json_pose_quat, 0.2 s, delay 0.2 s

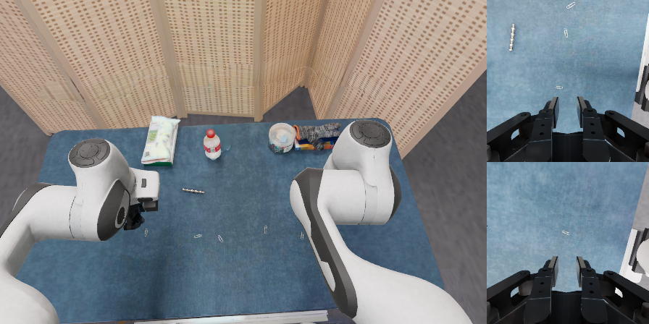R 335 -274 311, 0 0 -100, -99 -17 0, 24. L 329 215 276, 1 1 -100, -100 -7 -1, 24. Camera 32 -46 1084, 49 -2 -87, -2 -100 1
{"right": {"position": [0.335, -0.274, 0.311], "rotation": [0.000, 0.764, -0.646, 0.002], "gripper": 0.024}, "left": {"position": [0.329, 0.215, 0.276], "rotation": [0.009, -0.733, 0.680, -0.001], "gripper": 0.024}}

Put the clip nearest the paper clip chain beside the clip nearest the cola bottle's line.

{"right": {"position": [0.354, -0.298, 0.264], "rotation": [0.008, 0.839, -0.545, 0.001]}, "left": {"position": [0.335, 0.164, 0.204], "rotation": [-0.002, -0.759, 0.652, -0.001]}}
